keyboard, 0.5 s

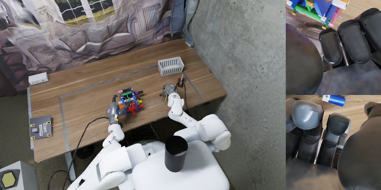R 146 1171 794, -30 94 15, -51 -2 -86, 28, tips -50 -146 232, -47 -183 231, -8 -128 156, 13 -124 144, 20 -139 139. L -134 1083 654, 52 59 62, -79 6 61, 93, tips -70 123 226, -70 230 222, -16 144 139, 0 148 130, 17 150 127. Camera 1238, 0 83 55, 100 0 0

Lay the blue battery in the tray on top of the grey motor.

R> d17 f10 w2 e2 j1 z3 L> z2
